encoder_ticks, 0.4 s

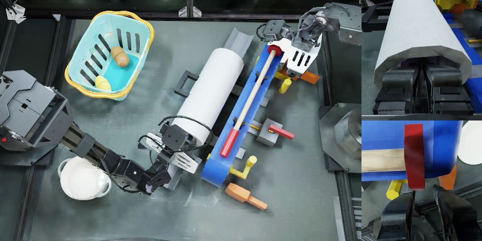R joints -40 -15 41 -1 62 -14, 170 -287 101, 0 0 -100, 89 -45 0, 26. L joints -24 35 18 83 69 -140, 4 -4 56, 78 -51 -37, -54 -84 1, 0. Camera -280 9 855, 36 2 -93, 2 -100 -1
1587,1882,2519,2033,2754,1887,26,1779,2449,2257,2992,2832,460,0

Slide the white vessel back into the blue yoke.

1587,1882,2519,2033,2754,1887,26,1681,2447,2249,2911,2894,457,0
